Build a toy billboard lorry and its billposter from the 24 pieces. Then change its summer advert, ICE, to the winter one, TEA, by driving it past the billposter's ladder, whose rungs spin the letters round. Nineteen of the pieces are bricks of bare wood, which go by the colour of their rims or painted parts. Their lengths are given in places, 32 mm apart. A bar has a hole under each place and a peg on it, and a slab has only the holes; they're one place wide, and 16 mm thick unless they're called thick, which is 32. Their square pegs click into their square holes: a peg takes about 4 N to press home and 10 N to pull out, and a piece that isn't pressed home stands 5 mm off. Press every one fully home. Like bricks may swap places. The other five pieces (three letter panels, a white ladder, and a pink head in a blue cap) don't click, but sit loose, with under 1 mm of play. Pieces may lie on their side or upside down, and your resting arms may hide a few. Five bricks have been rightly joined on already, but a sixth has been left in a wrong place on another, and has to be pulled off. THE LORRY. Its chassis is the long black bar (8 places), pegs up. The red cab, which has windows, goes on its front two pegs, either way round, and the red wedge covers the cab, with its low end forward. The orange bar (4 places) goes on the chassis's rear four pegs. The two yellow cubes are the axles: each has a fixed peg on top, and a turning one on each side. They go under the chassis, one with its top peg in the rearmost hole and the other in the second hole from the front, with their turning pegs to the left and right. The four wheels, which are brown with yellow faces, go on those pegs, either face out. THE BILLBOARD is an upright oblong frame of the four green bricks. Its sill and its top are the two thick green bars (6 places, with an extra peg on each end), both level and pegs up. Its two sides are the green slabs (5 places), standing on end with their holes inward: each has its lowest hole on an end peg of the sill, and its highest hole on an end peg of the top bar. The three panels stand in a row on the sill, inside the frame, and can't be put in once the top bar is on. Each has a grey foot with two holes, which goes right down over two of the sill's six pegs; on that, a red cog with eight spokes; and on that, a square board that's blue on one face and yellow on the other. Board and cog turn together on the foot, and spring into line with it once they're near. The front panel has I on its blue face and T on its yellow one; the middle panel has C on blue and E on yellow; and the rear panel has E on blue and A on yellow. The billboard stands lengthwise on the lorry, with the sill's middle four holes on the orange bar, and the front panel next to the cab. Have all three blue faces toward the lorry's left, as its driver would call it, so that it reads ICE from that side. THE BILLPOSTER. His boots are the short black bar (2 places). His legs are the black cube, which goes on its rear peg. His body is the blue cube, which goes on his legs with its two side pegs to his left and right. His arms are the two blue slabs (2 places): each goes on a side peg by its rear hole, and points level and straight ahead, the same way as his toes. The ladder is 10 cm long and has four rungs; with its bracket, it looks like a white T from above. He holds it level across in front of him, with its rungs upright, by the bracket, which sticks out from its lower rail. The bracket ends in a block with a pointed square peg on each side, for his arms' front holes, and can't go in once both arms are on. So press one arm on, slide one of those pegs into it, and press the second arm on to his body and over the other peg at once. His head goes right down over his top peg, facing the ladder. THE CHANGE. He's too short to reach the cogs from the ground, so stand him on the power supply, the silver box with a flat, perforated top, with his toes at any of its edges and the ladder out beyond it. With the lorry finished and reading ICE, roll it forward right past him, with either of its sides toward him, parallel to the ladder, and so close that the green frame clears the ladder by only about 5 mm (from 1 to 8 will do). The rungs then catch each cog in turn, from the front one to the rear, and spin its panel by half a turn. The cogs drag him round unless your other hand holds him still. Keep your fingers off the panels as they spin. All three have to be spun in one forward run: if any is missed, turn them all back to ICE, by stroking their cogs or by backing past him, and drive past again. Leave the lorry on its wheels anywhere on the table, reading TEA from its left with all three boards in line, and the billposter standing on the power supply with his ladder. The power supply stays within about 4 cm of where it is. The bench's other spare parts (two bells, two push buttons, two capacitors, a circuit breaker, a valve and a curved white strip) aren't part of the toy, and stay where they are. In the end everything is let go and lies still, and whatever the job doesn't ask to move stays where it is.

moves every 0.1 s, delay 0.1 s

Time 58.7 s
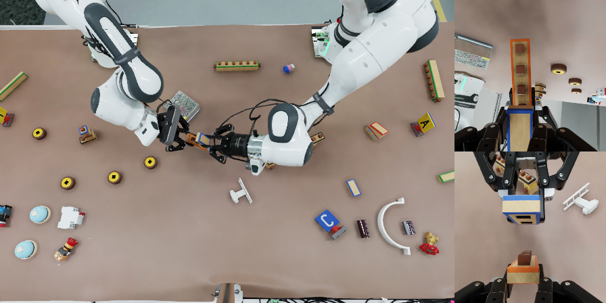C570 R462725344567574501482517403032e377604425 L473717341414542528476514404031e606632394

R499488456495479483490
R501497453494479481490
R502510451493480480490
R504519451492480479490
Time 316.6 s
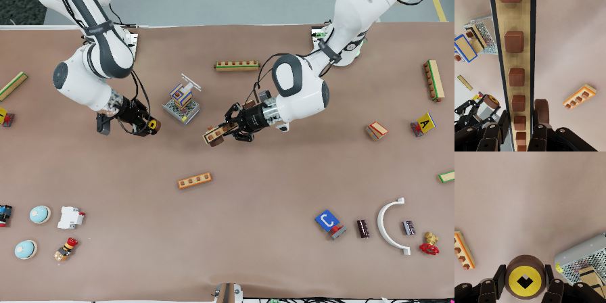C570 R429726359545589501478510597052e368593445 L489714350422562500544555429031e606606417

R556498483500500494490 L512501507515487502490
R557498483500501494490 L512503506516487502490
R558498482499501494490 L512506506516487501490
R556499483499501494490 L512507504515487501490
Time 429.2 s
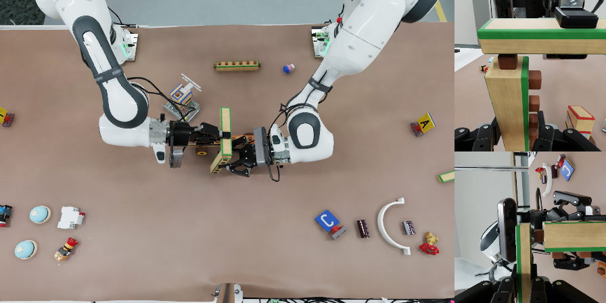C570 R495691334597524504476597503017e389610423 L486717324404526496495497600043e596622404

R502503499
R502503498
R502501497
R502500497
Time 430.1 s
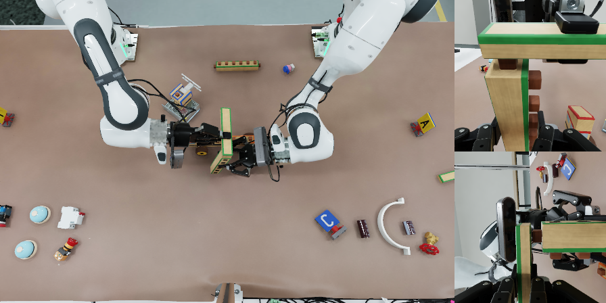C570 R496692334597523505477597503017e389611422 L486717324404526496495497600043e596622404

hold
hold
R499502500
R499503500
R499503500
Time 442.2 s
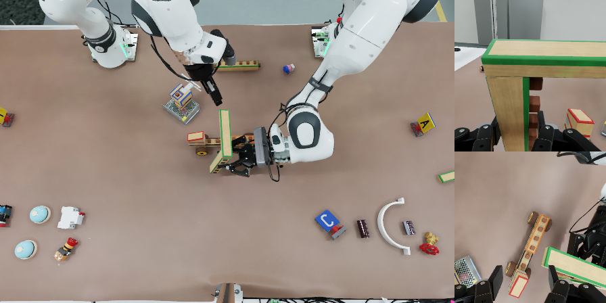C570 R484685365525596487548477416060e379594450 L485713324404527497495492600043e597620406

R490506527487472503500 L503467523511502492490
R489506526486472503500 L504469524511501491490
R489506526484473502500 L504472524511501491490
R488506526483474502500 L504474523511501491490
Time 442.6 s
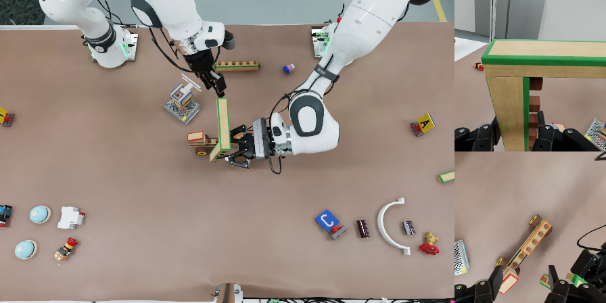C570 R485684369527595482565468431060e376593453 L485703328405531500494482598043e599614411

R488507526482475502500 L504480523511501491490
R488507526482475502500 L504487522512501491490
R488507526481476501500 L503492521512500491490
R488506525480477501500 L503495521511500491490
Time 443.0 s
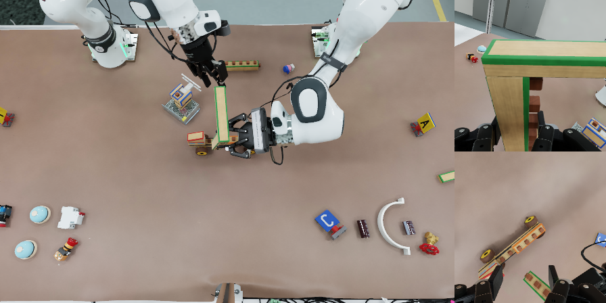C570 R486683373533589469579456458060e370591458 L486695335407537505493469595043e600608418

R487506525479478502500 L502498520511500491490
R487506525479478503500 L503501520511500491490
R486506524479480503500 L503502519511500491490
R486506522479481503500 L503503519511500491490
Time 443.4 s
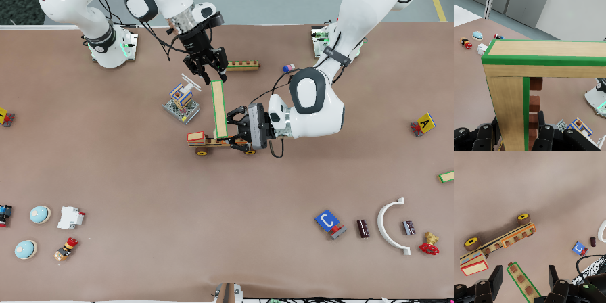C570 R486682378540582459585450482060e366590461 L486693339409542509490460591043e601605421

R488510515484486503500 L503503516508500492490
R489514510489490503500 L503503513506500493490
R492515504493494503500 L503503510504500494490
R494515502494495503500 L503503508503500495490
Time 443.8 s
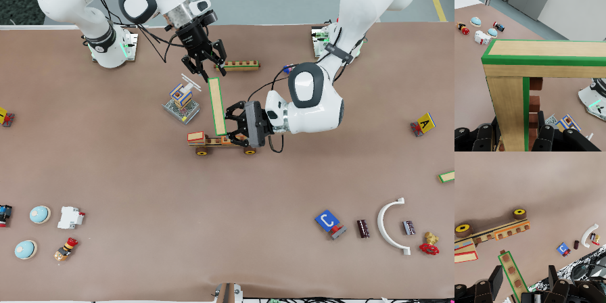C570 R486683381545575452587450503060e365590463 L486693344412546512487452587043e601604423

R497517501495496503500 L503503506503500495490
R499519501496496502500 L503503506503500495490
R501520501497496502500 L502503505502501495490
R501517500499497502500 L502502504501501496490
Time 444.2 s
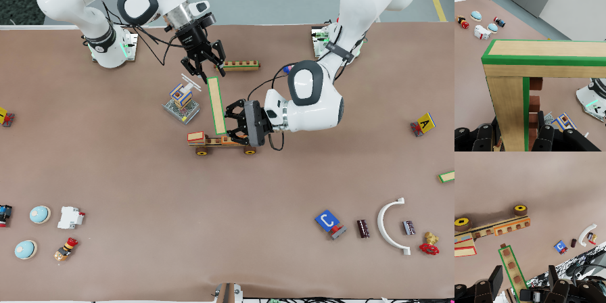C570 R485685380546573449587451508060e366590463 L487694345413547513485449585043e601604424

R501514500500498502500 L502502503500501496490
R502510500 L502502502500501497490
R502509501 L502502502500501497490
R501509501 L502502502500501497490
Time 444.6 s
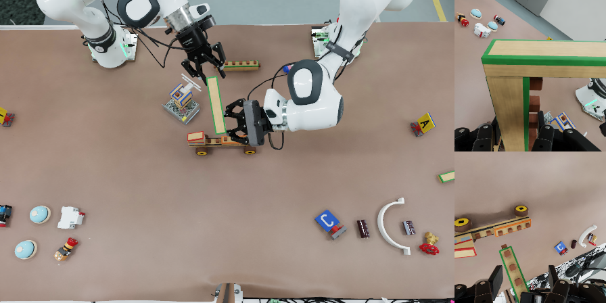C570 R485686380546573449587451509060e367590462 L487694346413547514485448584043e601603424

R500510501 L502502501
R500509501
R500506500
R500503500
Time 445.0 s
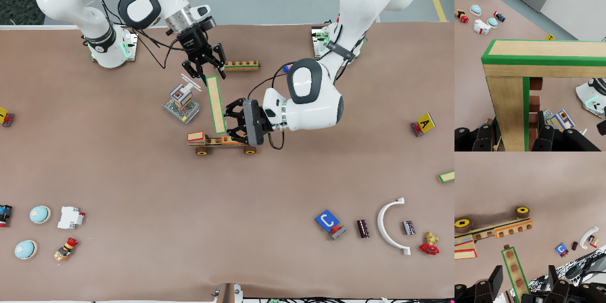C570 R485688381545574450588453509060e368591462 L487694346414549514485449585043e601603424

hold
hold
hold
hold
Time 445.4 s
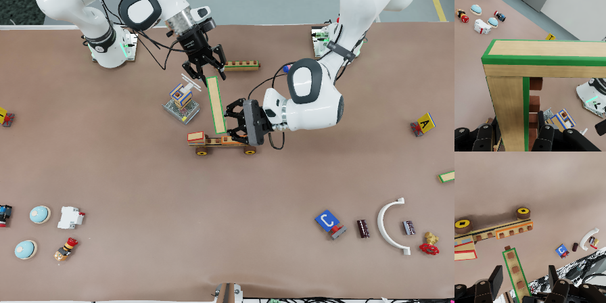C570 R486689380545574450587453510060e368591461 L487694346414550514485449585043e601603424

L500500505503499498490
L500500510507499496490
L500500514509499494490
L500499517510498494490
L501498518510498494490
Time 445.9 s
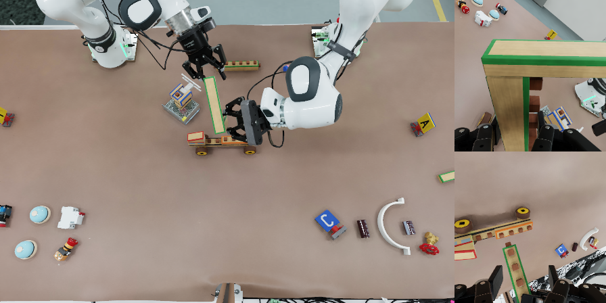C570 R486688380546573450587453510060e368591461 L487695349417553517480444580043e601603425

L502498519511498494490
L503499519511499494490
L503499519511499494490
L503499520511499494490
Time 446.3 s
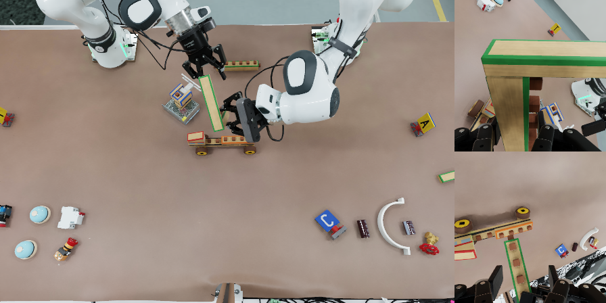C570 R486688380546573450587453510060e368591461 L487695353420557520474438574044e601602427

L503498521512499494490
L503498521512499494490
L503498521512499493490
L503498521511499493490
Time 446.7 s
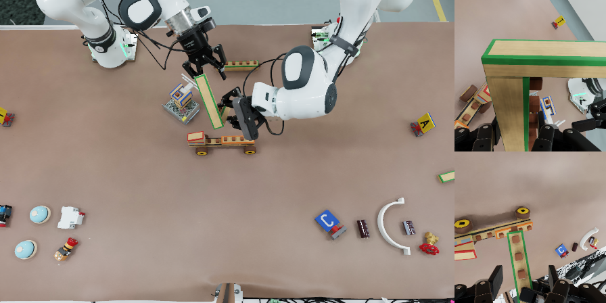C570 R486688380546573450587453510060e368591461 L487695358424561525467432565044e601601429

L502498521511499493490
L502497520511499494490
L503498518510499495490
L503498516509499496490
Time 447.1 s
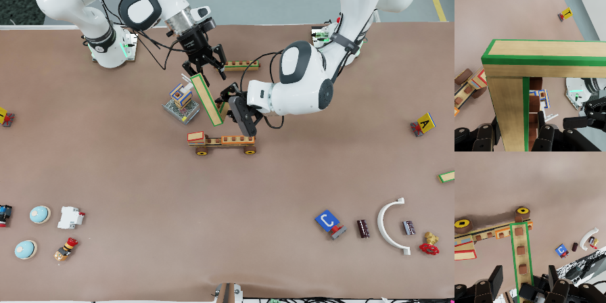C570 R486688380546573450587453510060e368591461 L487695363428564529460429557044e601600430

L503498514508500496490
L503498514507500496490
L502498514507500496490
L502497512506500497490
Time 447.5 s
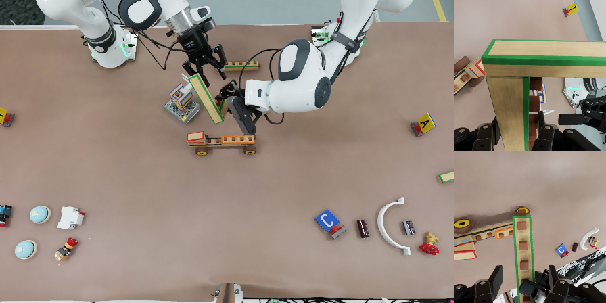C570 R486688380546573450587452510060e368591462 L488695366431565532455427552044e601600431

L502497509504501498490
L502497507503501500490
L502498505
L502498505
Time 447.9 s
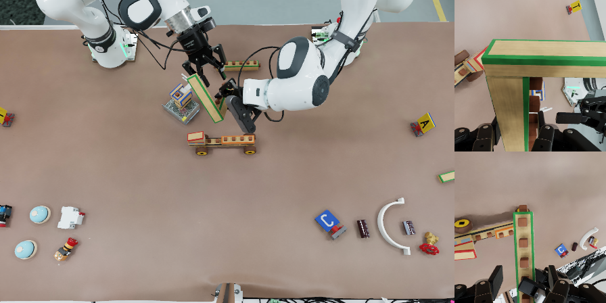C570 R486688380546573450587452510060e368591462 L488695367432566532453427550044e600600431

L502498505
L501497503
L501497502
L500498501
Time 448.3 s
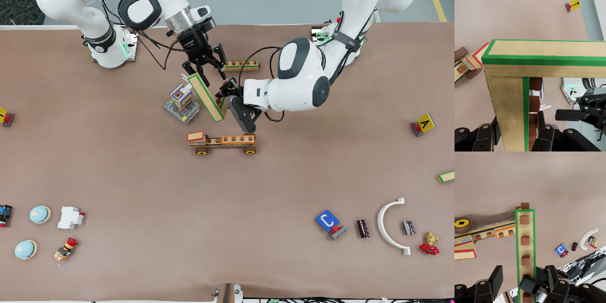C570 R486688380546573450587452510060e368591462 L488695368432565534454426549044e601600431

hold
hold
hold
R503508496
R508514491
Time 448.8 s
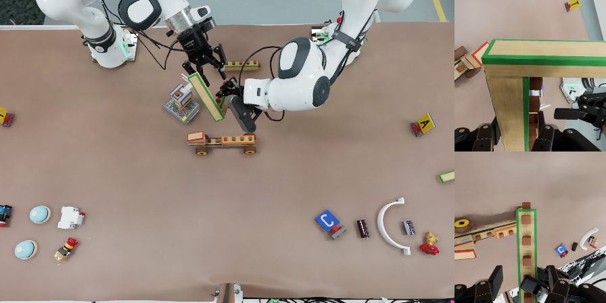C570 R486688381546573449587452510060e368591461 L488695369432565534454426549044e601600431

R511519487
R515522483
R518521481
R519516483
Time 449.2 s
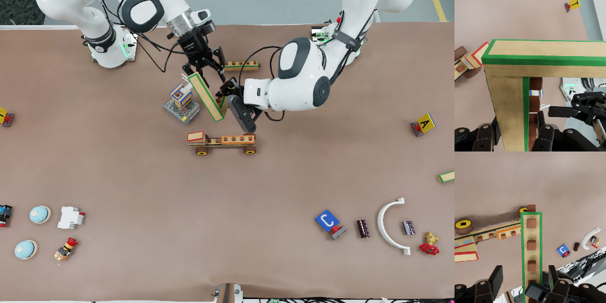C570 R485692380545573448588453510060e370591460 L488695369432565534454426549044e601600431

R519514484
R518512486
R516511487
R516511487
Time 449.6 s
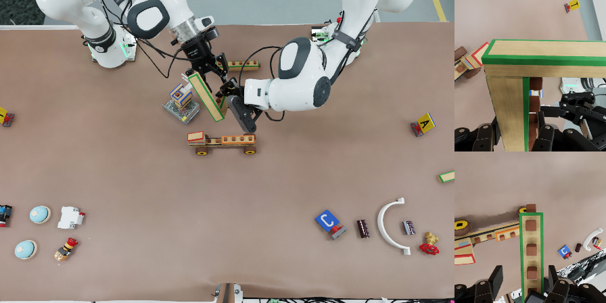C570 R487695377545573449588453510060e373592456 L488695369432565534454426549044e601600431

R515511487
R515512487
R514510488
R513508490
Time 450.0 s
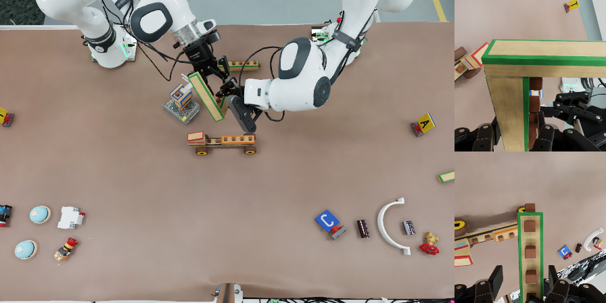C570 R489697376545573449588453510060e375593453 L488695369432564534454426549044e601600431

R511506491
R510505492
R510505492
R509505492
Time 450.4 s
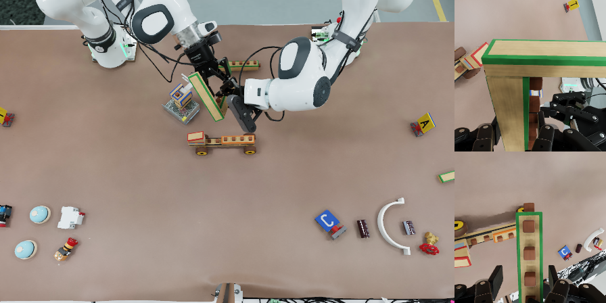C570 R490697375545573449588453510060e376593452 L488695369432564534455426549044e601600431

R509505493
R507505495
R505503498
R502501500
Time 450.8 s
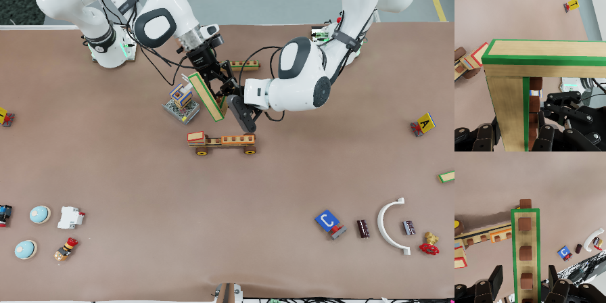C570 R492699373545574450588453510060e377594450 L488695369432564534455426549044e601600431

R500499502
R498497502
R498497502
R497498501
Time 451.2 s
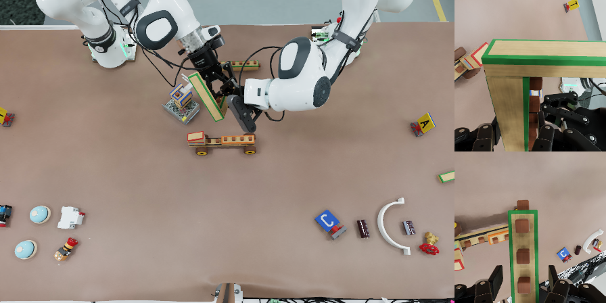C570 R492699373546574450587452510060e378594449 L488695369432564534455426549044e601600431

R497498501
R497498501
R497498501
R497498501
R497498501
R497498501499500500460
R497499501500500500460
R497500501500500500460
R497502501500500500460
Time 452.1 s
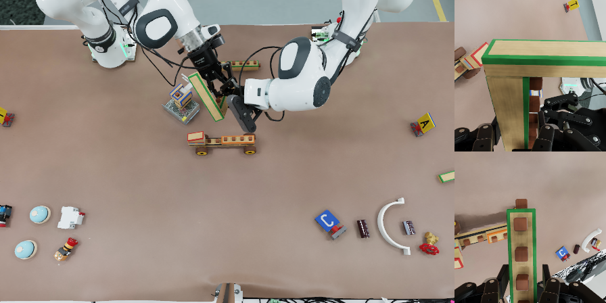C570 R492698373546573450587452510033e378594449 L488695369432564534454426549044e601600431

R498501501500500500468
R498501501500500500468
R498501500500500500468
hold
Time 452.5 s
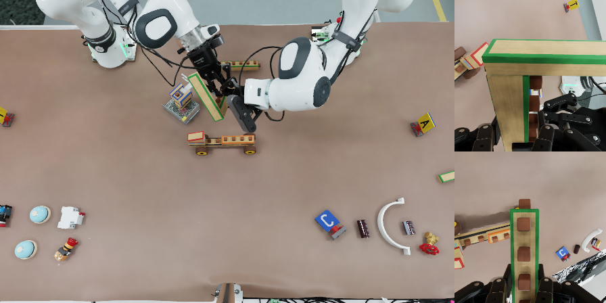C570 R492698374546573449587452510032e378594450 L488695369432564534455426549044e601600431

hold
hold
hold
hold
